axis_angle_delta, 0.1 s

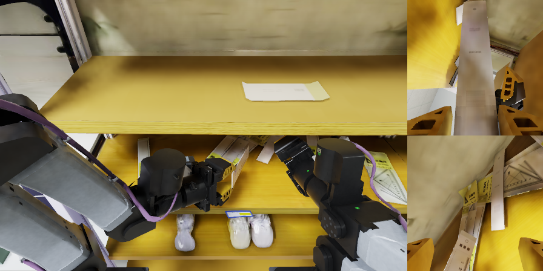R 256 -201 109, 94 8 -34, -24 -57 -79, 67. L 196 -49 102, 53 -81 -25, 38 -3 92, 34. Camera -155 6 526, 76 1 -65, 0 -100 -1

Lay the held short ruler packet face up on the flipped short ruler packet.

right position: -0.8 2.4 -0.1; rotation: 0.92 0.14 -0.37 14.7; gripper: 6.7
left position: -0.4 -1.1 1.9; rotation: -0.92 0.18 -0.35 5.8; gripper: 2.7
